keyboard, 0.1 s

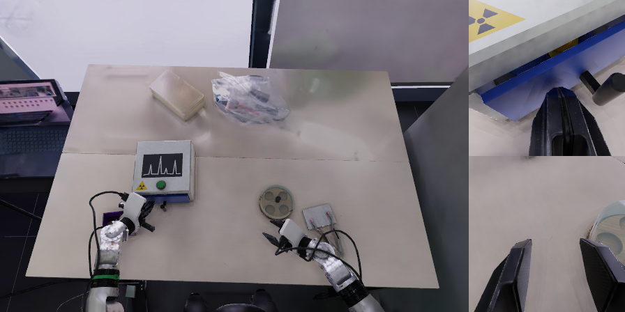R 108 925 208, -75 43 50, 56 1 83, 38. L -252 938 287, 40 56 73, 88 -2 -47, 0. Camera 985, 0 90 43, 100 0 0

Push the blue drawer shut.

R> x1
